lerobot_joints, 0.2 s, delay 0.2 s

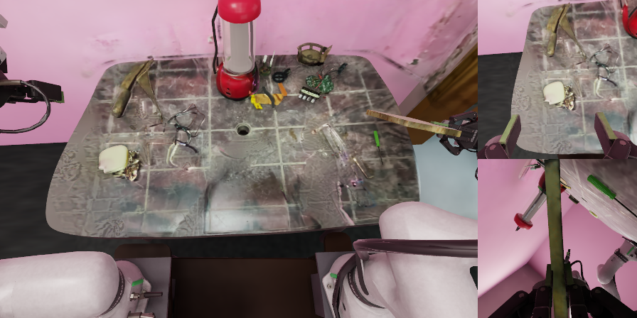R joints -84 53 28 -97 38 79 -1, 408 -598 135, 31 95 -1, -73 23 -65, 18. L joints 4 -64 6 -160 2 127 10, 349 383 397, 50 1 -87, -1 -100 -1, 91. Camera -4 -10 849, 42 -1 -91, -3 -100 -1
{"right_j1.pos": -84.0, "right_j2.pos": 53.5, "right_j3.pos": 27.5, "right_j4.pos": -97.0, "right_j5.pos": 38.4, "right_j6.pos": 79.3, "right_j7.pos": -1.2, "right_grip.pos": 19, "left_j1.pos": 4.2, "left_j2.pos": -63.5, "left_j3.pos": 6.3, "left_j4.pos": -160.5, "left_j5.pos": 2.2, "left_j6.pos": 126.6, "left_j7.pos": 10.4, "left_grip.pos": 100}

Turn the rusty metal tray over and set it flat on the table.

{"right_j1.pos": -75.1, "right_j2.pos": 50.1, "right_j3.pos": 17.0, "right_j4.pos": -95.4, "right_j5.pos": 44.3, "right_j6.pos": 72.4, "right_j7.pos": 59.4, "right_grip.pos": 0, "left_j1.pos": 4.2, "left_j2.pos": -63.5, "left_j3.pos": 6.3, "left_j4.pos": -160.5, "left_j5.pos": 2.2, "left_j6.pos": 126.6, "left_j7.pos": 10.4, "left_grip.pos": 100}
